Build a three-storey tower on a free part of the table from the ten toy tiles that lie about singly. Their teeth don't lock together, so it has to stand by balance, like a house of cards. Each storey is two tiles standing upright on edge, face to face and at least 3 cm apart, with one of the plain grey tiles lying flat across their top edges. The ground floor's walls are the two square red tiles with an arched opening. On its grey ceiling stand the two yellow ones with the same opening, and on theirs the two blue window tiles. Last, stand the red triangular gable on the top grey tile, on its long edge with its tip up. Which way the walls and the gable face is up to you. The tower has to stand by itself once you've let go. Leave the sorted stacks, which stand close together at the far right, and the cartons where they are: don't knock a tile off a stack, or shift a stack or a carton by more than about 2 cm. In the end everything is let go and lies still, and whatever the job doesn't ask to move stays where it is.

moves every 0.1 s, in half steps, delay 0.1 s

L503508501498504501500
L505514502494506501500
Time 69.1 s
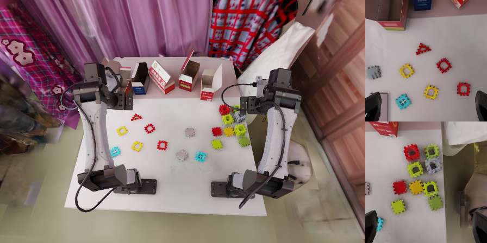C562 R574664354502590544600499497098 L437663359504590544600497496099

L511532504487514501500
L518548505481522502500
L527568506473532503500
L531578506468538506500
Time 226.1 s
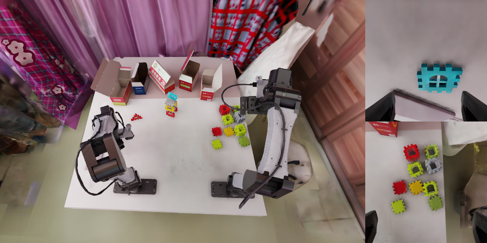C562 R574664354502590544600499497098 L413727334476596485558502418070

L506500480493500499500
L506500480493500499500
L506500480493500499500
L507500482493500499500
L507500482493500499500
L506500480493500499500
L504500481493500499500
L506500480493500499500
L507500482493500499500
L507500482493500499500
L506500480493500499500
L506500480493500499500
L506504478493500499500
L507508475493500499500
L508514473490500498500
L506516473493500499500
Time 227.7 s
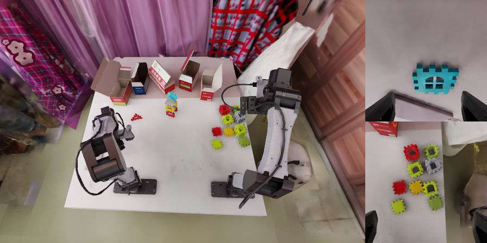C562 R574664354502590544600499497098 L414728333476596484558501418070

L504512479
L503514481
L502514486
L501514487
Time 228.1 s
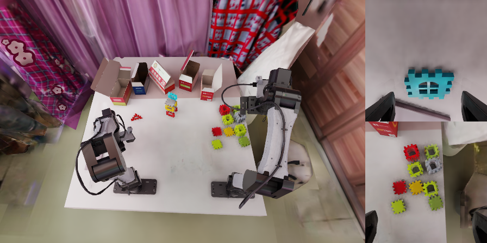C562 R574664354502590544600499497098 L414730332476596483557500418070

L502516486
L502518486
L502518486
L502516486
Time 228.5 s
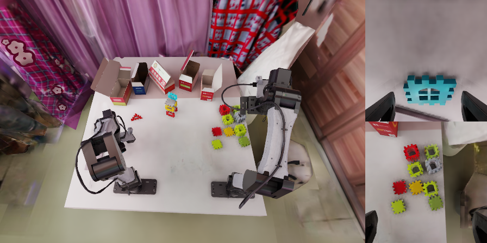C562 R574664354502590544600499497098 L414732332476596483557500418070

L501514487
L502514486
L502514486
L500500500500500500500
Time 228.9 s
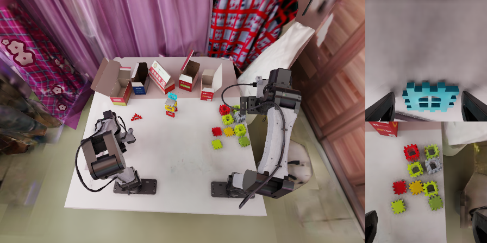C562 R574664354502590544600499497098 L414734332476596484557500418070

hold
L500498500
L500496500
L502494499
L502494499
L502494499500500500495
L500494500500500500495
L500494500500500500494
L502494499500500500494
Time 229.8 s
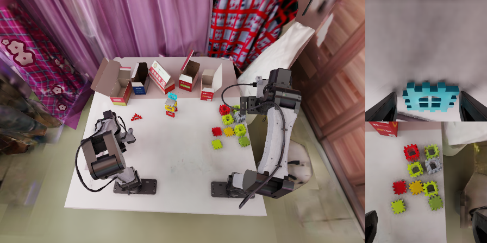C562 R574664354502590544600499497098 L414734332476596484557500418065

L502494499500500500494
L502494499500500500494
L502494499500500500494
L502494499500500500494
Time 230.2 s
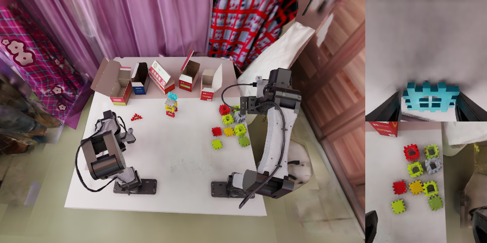C562 R574664354502590544600499497098 L414734332476596484557501418056

L501494497500500500494
L499494498500500500494
L499496498500500500494
L502494499500500500495
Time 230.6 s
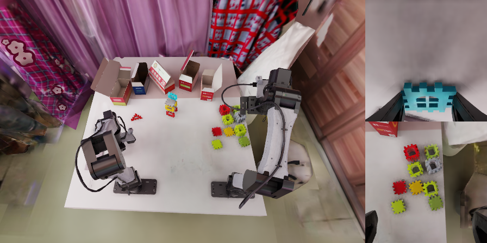C562 R574664354502590544600499497098 L414734332476596484557501418050

L502494499500500500495
L502488499501500497507
L499480498
L504464500505500491500
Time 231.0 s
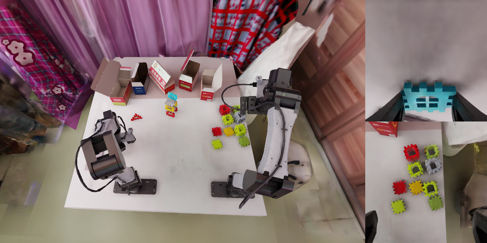C562 R574664354502590544600499497098 L414734332476596484557501418050

L509452500509498485500
L524442505515496476500
L539438509517494469500
L559440515520492461500
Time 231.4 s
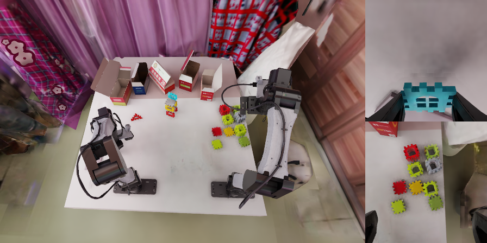C562 R574664354502590544600499497098 L414726335480598491559504419050

L572444520524490455500
L580446522526486451500
L583446524528482450500
L584444531530480449500
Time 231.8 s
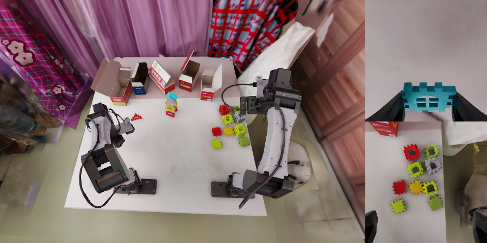C562 R574664354502590544600499497098 L422718339498600503562504421050

L583444535533480450500
L585442539535480450500
L587440543537482451500
L586440547538482453500
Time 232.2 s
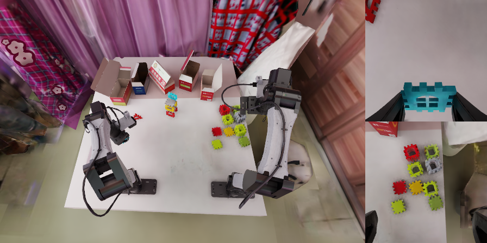C562 R574664354502590544600499497098 L432710344516597520569503428050

L587440553541482454500
L585442554542482453500
L582446556542482453500
L580448557542482453500
